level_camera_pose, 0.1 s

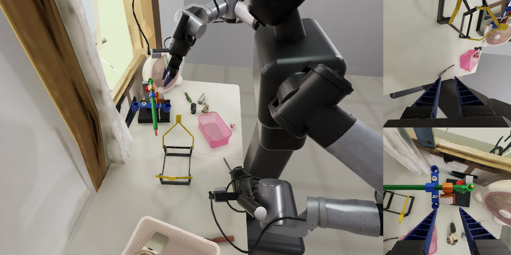R -122 579 873, -48 87 -10, -21 -1 98, 57. L 160 723 444, -24 68 70, -18 -73 66, 36. Camera 828, 1 71 70, 100 -1 0
R469645468452587490479499598057 L540681361476568570482427566036

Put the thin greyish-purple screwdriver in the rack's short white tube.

R469645468452587490479499598058 L545684362475568569489427567035
